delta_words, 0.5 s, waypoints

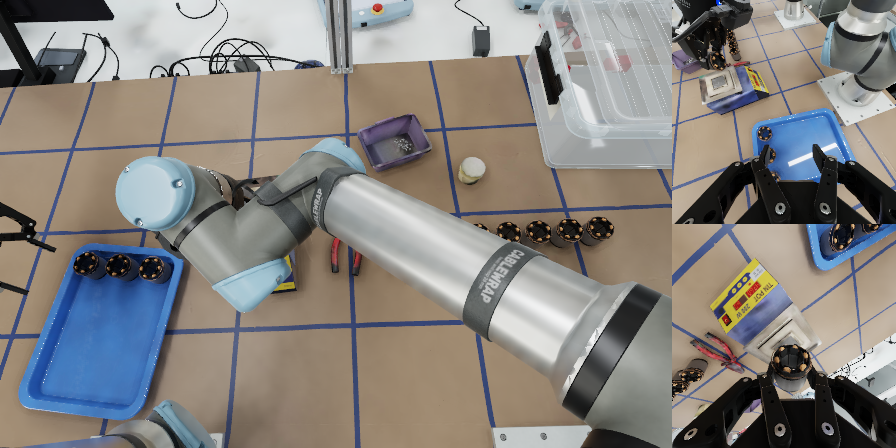R -205 603 325, 0 89 45, -83 -25 50, 50. L -516 562 187, 48 86 -15, -31 0 -95, 70. Camera 793, -5 91 41, 100 6 0

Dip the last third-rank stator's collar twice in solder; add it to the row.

R up 5 away 43 tipaway 11 ccw 13 tipright 21 close 40 L right 0 tipaway 0 open 1
